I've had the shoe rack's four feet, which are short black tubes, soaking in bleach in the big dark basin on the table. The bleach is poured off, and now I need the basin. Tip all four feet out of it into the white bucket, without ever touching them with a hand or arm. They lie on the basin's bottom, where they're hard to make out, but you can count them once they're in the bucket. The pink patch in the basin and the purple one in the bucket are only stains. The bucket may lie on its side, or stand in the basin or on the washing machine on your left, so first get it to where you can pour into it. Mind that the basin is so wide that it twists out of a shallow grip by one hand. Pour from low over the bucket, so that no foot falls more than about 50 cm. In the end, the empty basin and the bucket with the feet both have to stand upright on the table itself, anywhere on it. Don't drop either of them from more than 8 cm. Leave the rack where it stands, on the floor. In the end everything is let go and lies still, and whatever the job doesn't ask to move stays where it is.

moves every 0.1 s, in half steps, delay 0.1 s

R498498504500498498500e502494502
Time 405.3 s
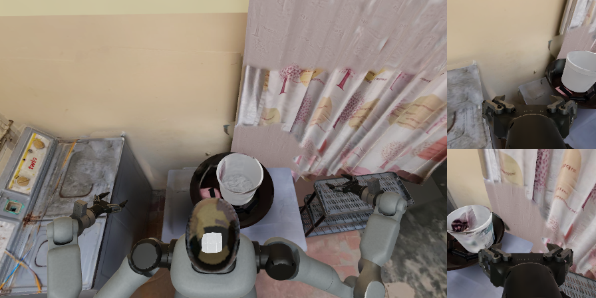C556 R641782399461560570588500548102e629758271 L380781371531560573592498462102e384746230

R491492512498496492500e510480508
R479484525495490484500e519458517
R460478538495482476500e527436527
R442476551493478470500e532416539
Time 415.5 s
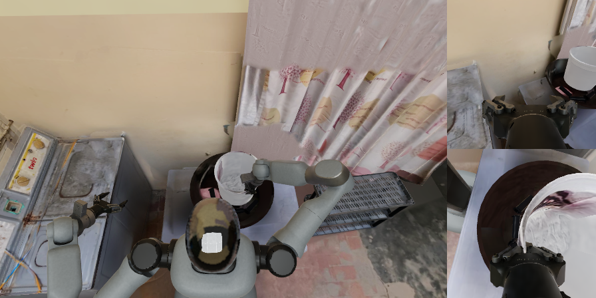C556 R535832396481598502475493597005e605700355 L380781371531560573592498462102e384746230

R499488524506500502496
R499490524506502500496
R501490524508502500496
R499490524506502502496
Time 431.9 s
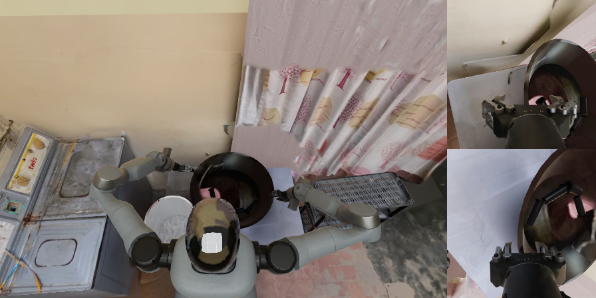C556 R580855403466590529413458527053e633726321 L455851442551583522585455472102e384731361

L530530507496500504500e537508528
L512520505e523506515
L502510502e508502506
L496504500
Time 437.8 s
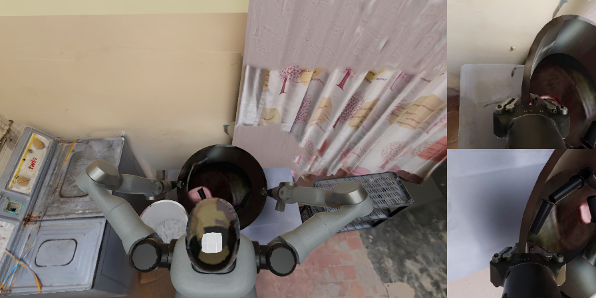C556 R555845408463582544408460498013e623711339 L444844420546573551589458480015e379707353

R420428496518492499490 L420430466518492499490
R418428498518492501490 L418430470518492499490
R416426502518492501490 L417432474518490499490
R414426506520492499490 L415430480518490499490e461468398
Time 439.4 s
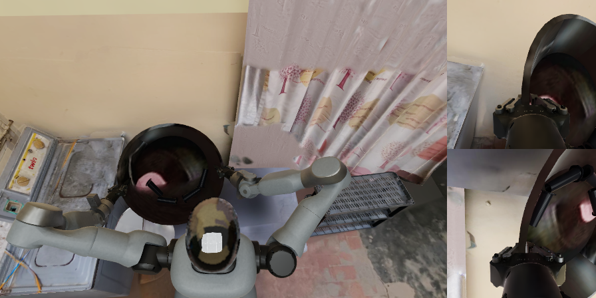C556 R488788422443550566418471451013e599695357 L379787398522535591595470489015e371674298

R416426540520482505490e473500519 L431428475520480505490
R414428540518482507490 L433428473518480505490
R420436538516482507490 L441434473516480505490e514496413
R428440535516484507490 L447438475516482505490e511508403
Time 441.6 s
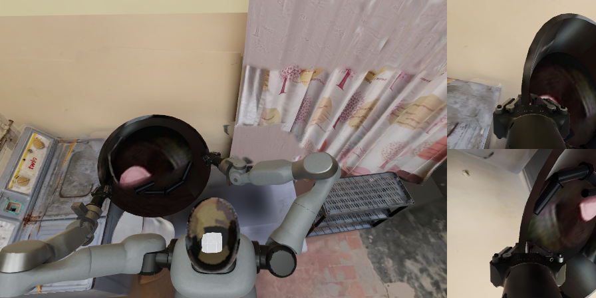C556 R473775430434540563425474439013e594694361 L368774393510526596597474497015e372677273

R523518489494506498490 L515510513496504498490
R525520487494506498490 L515512513496504498490
R525518489494506498490 L517512515496504498490e488522493
R525518489494504498490 L517512515496504498490e487524489
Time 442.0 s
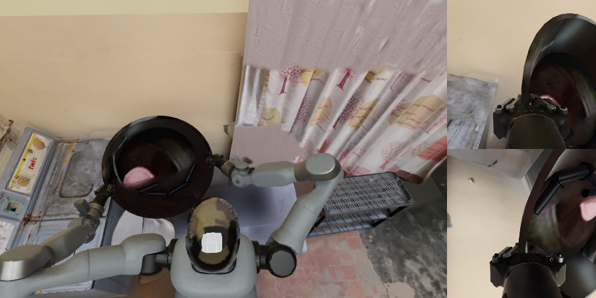C556 R477778429437543564423473442013e595694360 L371777395513529595596472495015e370680271

R518512491 L511506512
R518514489496504498490 L511508512498504500490
R521516487494504498490 L515508513498504500490
R525520485492504498490 L517512513496504500490
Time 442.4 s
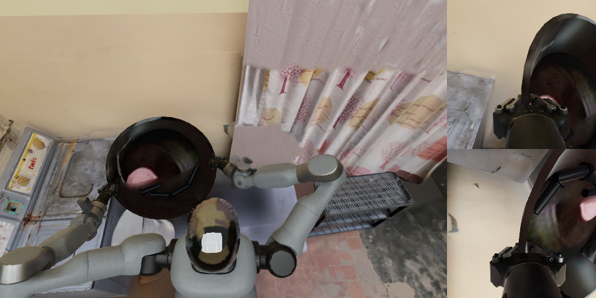C556 R481781427439546565421472445013e598694358 L374780397516532593596471493015e368684270

R525520487492504498490 L519512513496504498490e490516500
R525520487494506498490 L517510515496504498490e490518500
R525520487494506498490 L517510515498504498490
R517516487494504498490 L513506511498504500490
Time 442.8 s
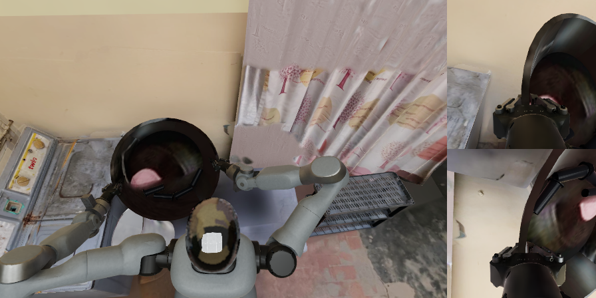C556 R486784426442549565419471449013e600695357 L378784399520535592595469491015e367686271

R519516487494504498490 L513506511498504500490
R523518487494504498490 L517506513498504500490
R525522485494504498490 L521512515496504500490
R525522485494504498490 L519510515496504500490
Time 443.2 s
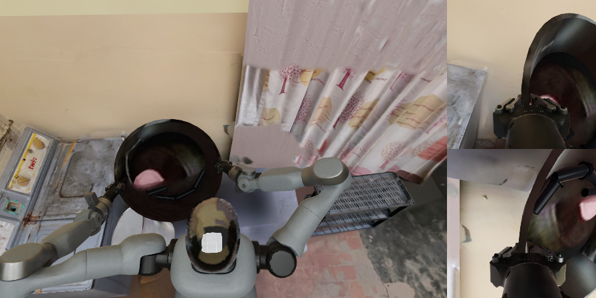C556 R490787424444551565417470452013e602695355 L381786401522538590594469490015e365688273

R525520485492504498490 L519512513496504500490
R523520485492504498490 L519512513496504500490
R517514487494504498490 L513506511498504500490
R517516485496504498490 L513506511498504500490
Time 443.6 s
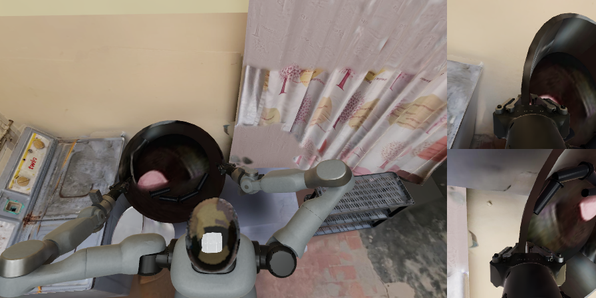C556 R494790423446554565416469456013e605696353 L385789402525541588594468488015e364690276

R521518485494504500490 L517508513498504498490
R525520485494504500490 L521512513496504498490
R525522485492504498490 L521512513496504500490
R523522483492504498490 L521512513496504500490
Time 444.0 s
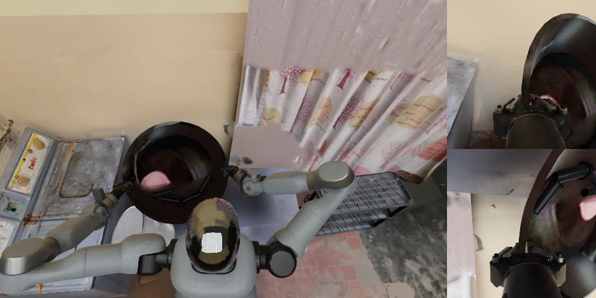C556 R499793421449557564414468460013e607696352 L389793404528544585593467486015e362692278

R523520483494504498490 L521510513496504500490
R517516485494502500490 L515506511
R517514485494502500490 L515506511498504500490
R519518485494504498490 L517508511496504500490
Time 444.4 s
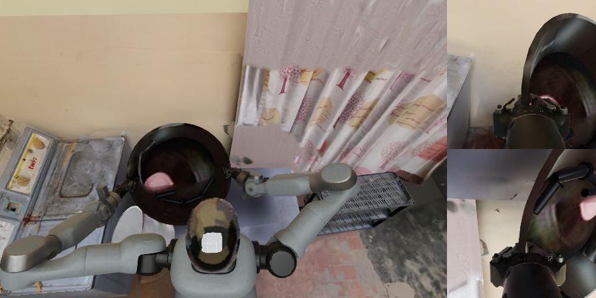C556 R503796419450559564413467463013e609697350 L392795405531546583593466485015e361694280

R523520483494504498490 L519510513496504500490e495506520
R523520483492504500490 L521512511496504500490e493506520
R523518483492504500490 L521512511496504500490
R523518485494504500490 L521512513498504500490
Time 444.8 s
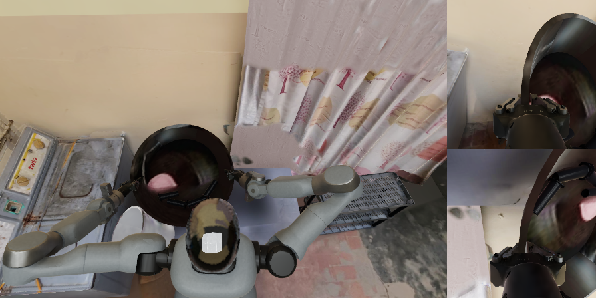C556 R507799417453562563412466467013e611698348 L397799406533550580592465483015e360695283

R517514487 L515508511
R517514485494502500490 L514506509498502500490
R519518483492504498490e506496492 L519508511496504500490
R523520483492504498490e508498490 L521510513496504500490
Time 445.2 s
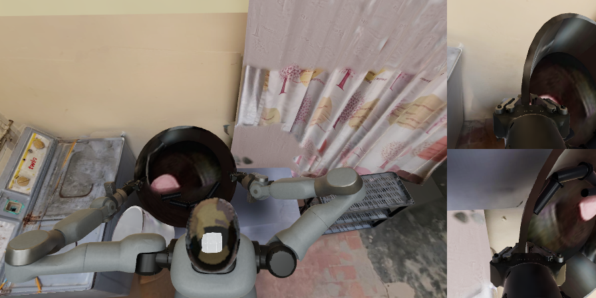C556 R511801416454563562411465470013e613699346 L400801407535552578592464482015e359698284

R523520483494504500490 L521510513496504500490
R523518483494504500490 L523510511
R521518483494504500490 L521512511498504500490
R515514483494502500490 L514508509
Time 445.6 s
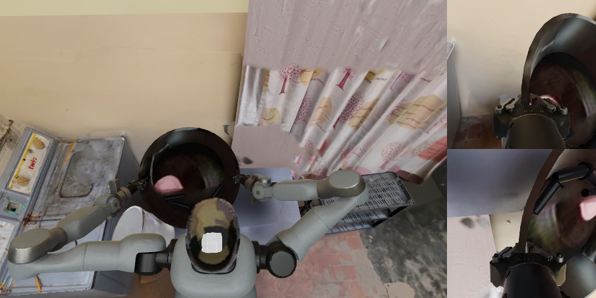C556 R516805414457566561410465474013e615699344 L405805409538554575591463481015e357702287

R515514485494502500490 L514506509498502500490
R519518483494502500490 L519508511496504500490
R523520481492504500490 L523510511
R521518481492504500490 L523512511496504500490
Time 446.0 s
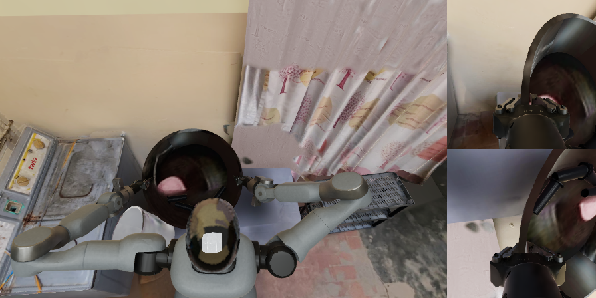C556 R520808412458568560410464477013e617700342 L409807410540557572590462480015e356705289

R521520481492504500490 L523512511
R521518483494502500490 L521510511498504502490
R515514483 L516506509
R515514485496502500490 L515504511498502500490
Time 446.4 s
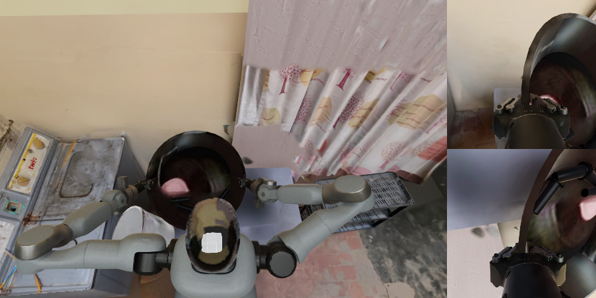C556 R524811410459570559409463481013e620701339 L413810410541559569590462479015e355710291

R517516483494504500490 L518508509496502500490
R519518481492504500490 L522512509496502500490
R521518483492502500490 L522512509496504500490
R521518483494502500490 L525510511
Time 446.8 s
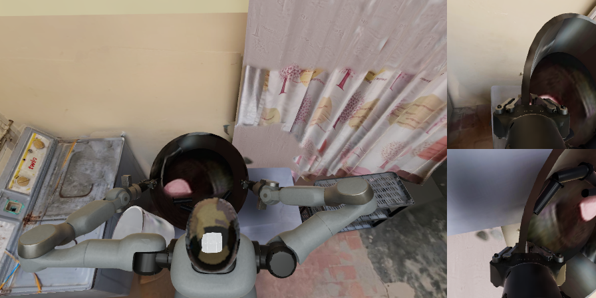C556 R529814408461572557409463484013e621702337 L417814411543562566589461479015e354714293

R521516485494504500490 L525508511498504500490
R515514485494504500490 L518504509
R515512487494502502490 L518504509498502500490
R519514485494502502490 L523506511498504500490
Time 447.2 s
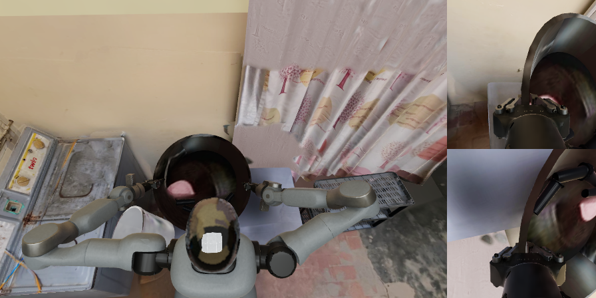C556 R532817406462574555408462487013e623703334 L421817411544564563589460478015e353718296

R523516485494504502490 L525508511498504500490
R521516485494504500490 L525508511498502502490
R521518485494502500490 L525508511498502502490
R521518485494502500490 L527506511498504500490
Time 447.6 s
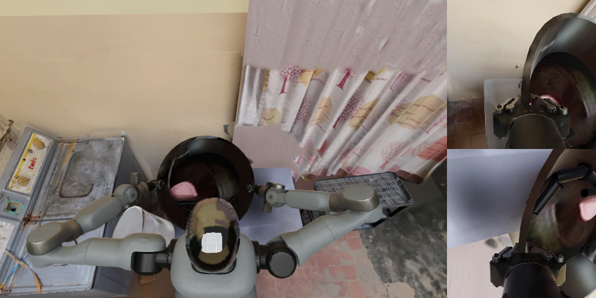C556 R537820404463576554408462491013e625704331 L426820412545566560589460478016e353723298

R515512487 L518502509
R515512487496502502490 L518504509500502500490
R519516485494504502490 L524506509498504500490
R523518483494504500490 L526508509
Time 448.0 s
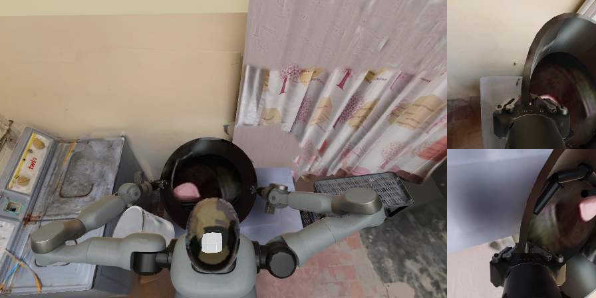C556 R541823402464577552408461494013e627705328 L430823412546568557588459477015e353728300

R521516485494502500490 L526508509498502500490
R521518485492502502490 L526508509498504500490
R521516485494504502490 L527508511498504500490
R515512487 L519502511
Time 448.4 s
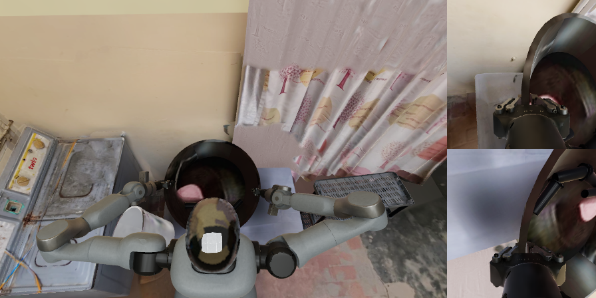C556 R546826400464579551408461497013e629706325 L435826413548570554588459476015e354734303

R515512487496502500490 L518504509500502500490
R517514487494502502490e504498490 L522506507498502502490
R521518485494502502490 L526508507
R521516485494504502490 L524508507498502500490e506538510
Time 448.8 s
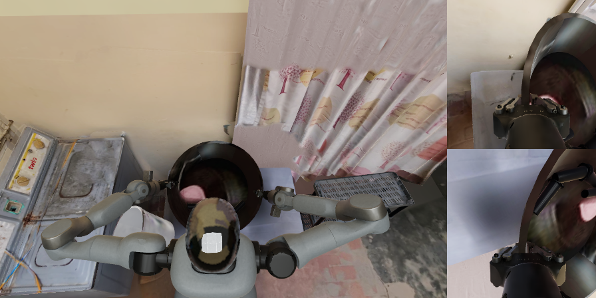C556 R550828399465580549408460499013e630707322 L439828413548571551588459476015e354739306

R521516483492504502490 L526510507498504500490e509540512
R521516483494502502490 L526510509498504500490
R513514485 L518506507
R513514485494502500490 L518506505498500500490
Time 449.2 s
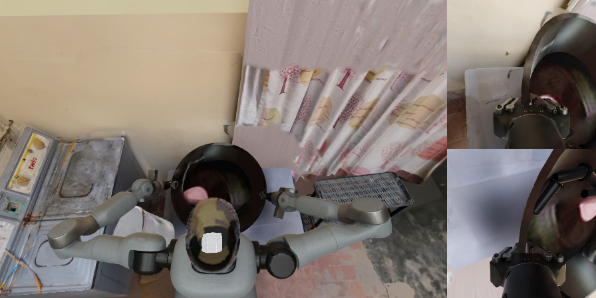C556 R554831397465581548408460502013e631708319 L444831413549573548587458475015e356745308

R517516485494502500490 L522510505498502502490
R521518483494504502490 L526512507498502500490
R521518483494504502490 L526512505498502500490
R521516483494502502490 L526512505498502500490
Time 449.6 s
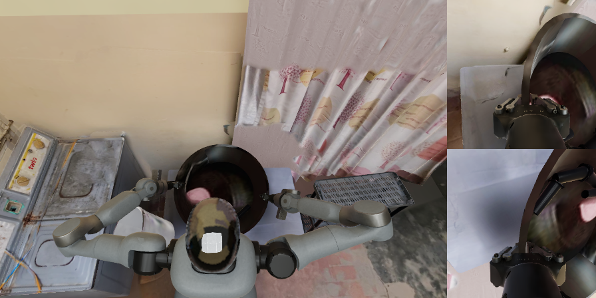C556 R559834395466582546409460505013e632709317 L449834413549574545587458475015e357749311

R521516485494502502490 L526510505498502500490
R513514485494502502490 L518508505e505504520
R513514485494502502490 L518508505498502500490e505502522
R515514485494502502490 L522508505
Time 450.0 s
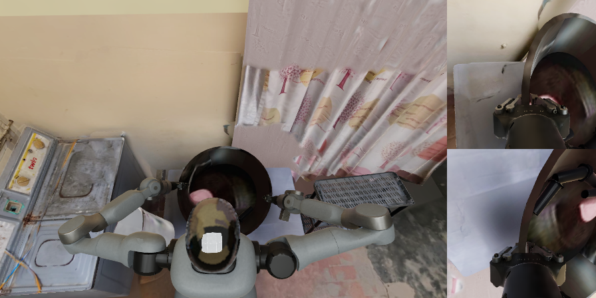C556 R562836393466583544409460507013e633710315 L453836413549576543587458475015e359753314

R521518483494504502490 L526512505498502502490
R521518483494504502490 L526512503498502502490
R519518483494502502490 L526512505498502500490
R519516483494502502490 L524514503498502500490e509506526
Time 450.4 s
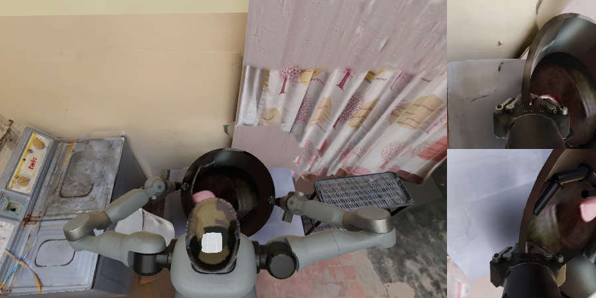C556 R567840391467584542409459510013e634711312 L458839413550577540587458474015e361756318

R513512485 L518508503e507496524
R513514487 L518508505498502502490
R517516485496502502490 L522510505
R519518483494504502490 L526516501498502500490
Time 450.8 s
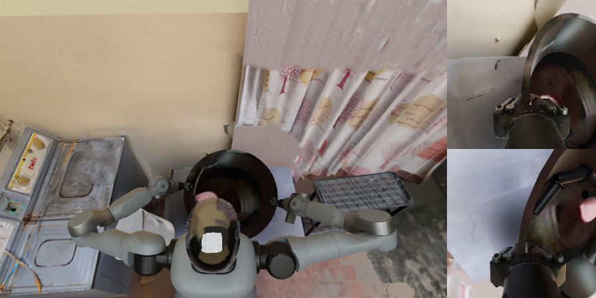C556 R571842389467585541409459511013e634712310 L462842413550578538587458474015e363757322

R519518483494504502490 L524516501496502500490
R519518485494502502490 L526514501e511502529
R519516485494502502490 L526514501498502502490e511496529
R513512487 L518510501
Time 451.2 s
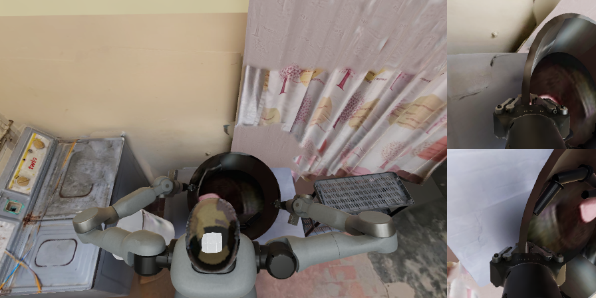C556 R576846387467586539410459513013e635713309 L467845412550579535587457474015e365759326

R513514487496502504490 L518510503
R515516485 L522512501498500500490
R519520483494504502490 L526516501496502500490
R519518483494504502490 L524516501e513498529
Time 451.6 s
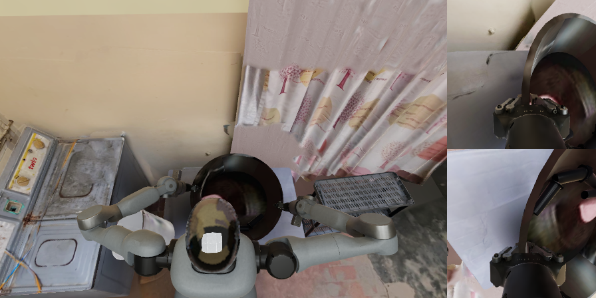C556 R580848385467586538410459515013e635714308 L471848412550580533586457474015e368761330

R519518485494502502490 L526514501498502502490e514494531
R519520483494502502490 L526514499
R513514485 L518512501
R511514483 L518512499498502500490
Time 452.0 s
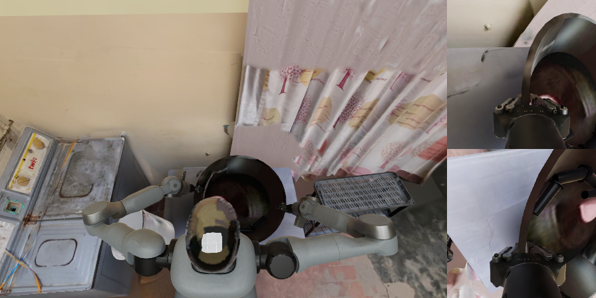C556 R584851384467587536410459517013e635714307 L476851411550581531586457474015e370761334

R515518483496502502490 L522516499e515500525
R519520483494504502490 L524518499498502502490e515498529
R519520483494504502490 L524518499
R517520485496502502490 L524516501498502502490
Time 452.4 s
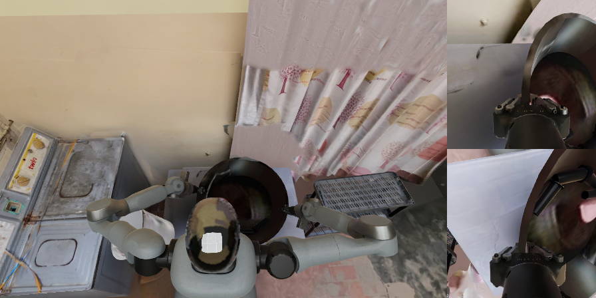C556 R587854382467588535411459518013e636715307 L479854410550582529586457474015e372762337

R517520483496502504490 L524516499
R511514485 L518512499
R511514487496502502490e498500508 L518514499498500500490e513494523
R513518485494502502490e499500512 L520518499e515494527
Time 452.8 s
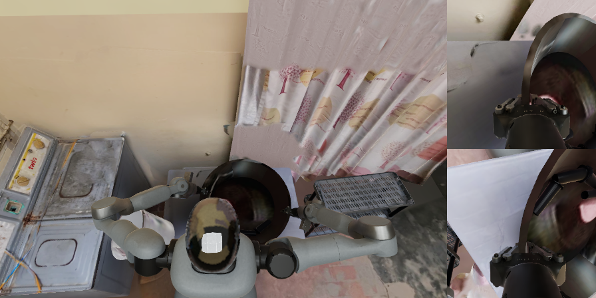C556 R592857380466588534411458520013e636716307 L484857409550583527586457474015e376764341

R517522483494502502490 L522518501498502502490
R517522483 L524518501
R517520483496504502490 L524518501
R517520485 L524518499498502500490
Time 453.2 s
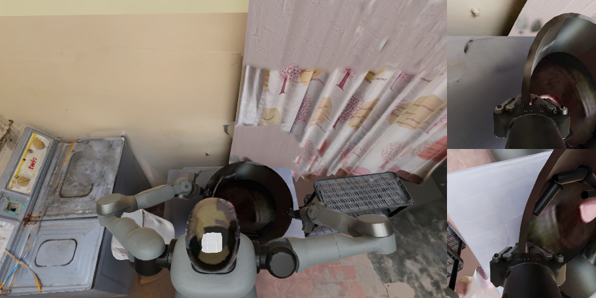C556 R596861378467589532412459522013e635717309 L489861409549583525586457474015e379764345

R509516488 L516514501e515498519
R509516486496502502490 L516514501e515494521
R511518487 L518516501500502502490
R513522485496504502490 L520518501
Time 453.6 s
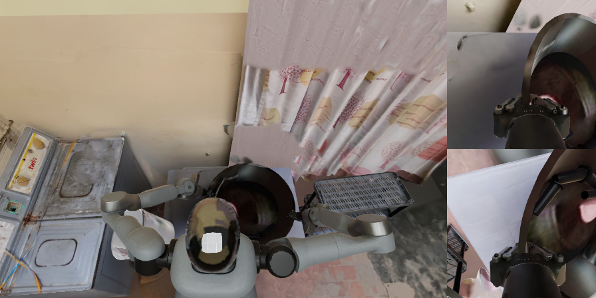C556 R599864377466589531412459523013e635718310 L492864408549584523586457474015e382765348

R511520485496504502490 L518518501498502502490
R509518488 L516518501
R507516488 L514516501
R507514488496502502490 L514514499e515496515
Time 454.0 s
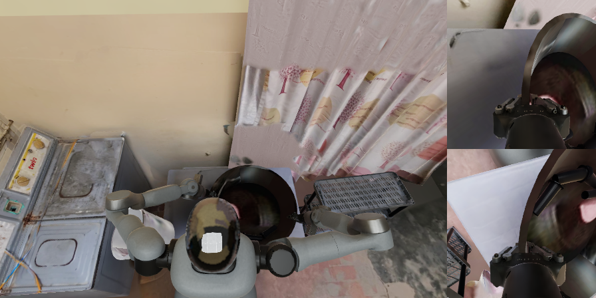C556 R602868375467589531412459525013e635719312 L495867408549584522586457474015e386766351

R507514488 L514514499500502500490e515494517
R502510492 L508508504
R502510492 L508506504
R502510492 L508506504
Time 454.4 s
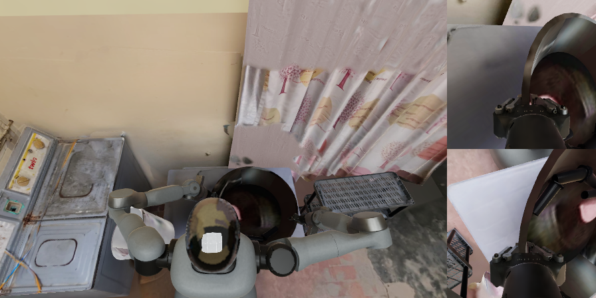C556 R604870374466589530413458526013e635720313 L497869407549585521586457473015e388766353

R504510490 L508508502
R502510490 L508510502e511496514
R502510492 L508510502e511494514
R500510492498502502490 L506506504500502502490
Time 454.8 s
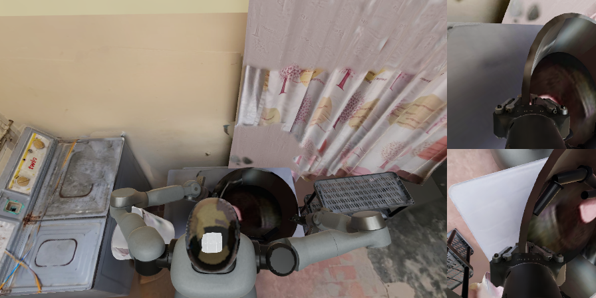C556 R605872373467589530413459526013e635721314 L499872407549585521586456473015e389766354

R500510494 L506506506
R502510494 L508506504
R502508494 L508508502
R502508492 L506510500
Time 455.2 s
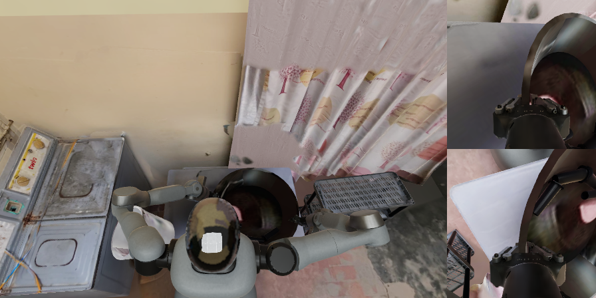C556 R606873373466589530413458526013e634722316 L500873407549585520586457473015e391766355

R502510492498502502490 L506510500
R502510494 L506510502
R502510492 L508510502
R502508490 L508506502e508496510
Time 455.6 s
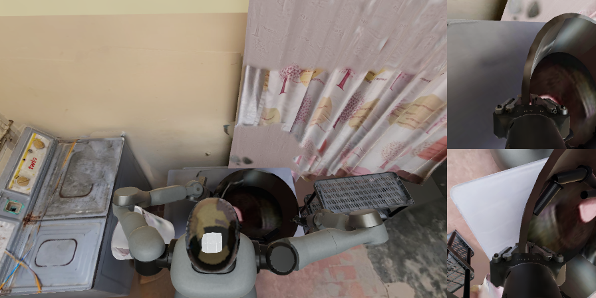C556 R606874373466589530413458527013e634722317 L500874407548585520586457473015e392767355

R502506490 L508502500e506494510
R500504490 L506500500
R500504490 L506498500
R500504490 L506498500
